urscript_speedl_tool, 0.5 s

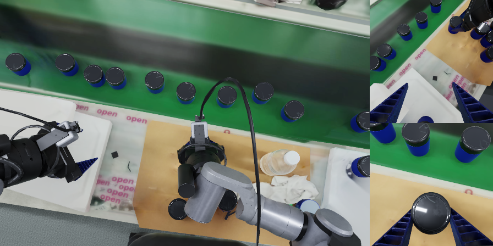R 43 985 150, -5 83 56, 100 0 8, 58. L -242 826 120, 55 77 32, 50 0 -87, 81. Camera 1023, 0 98 21, 100 0 0

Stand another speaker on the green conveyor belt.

speedl(in_tool([0.120, 0.021, -0.067, 0.00, 0.00, 0.00]), a=5) # right
rq_move(147) # right
speedl(in_tool([0.000, 0.000, 0.000, 0.00, 0.00, 0.00]), a=5) # left
rq_move(52) # left
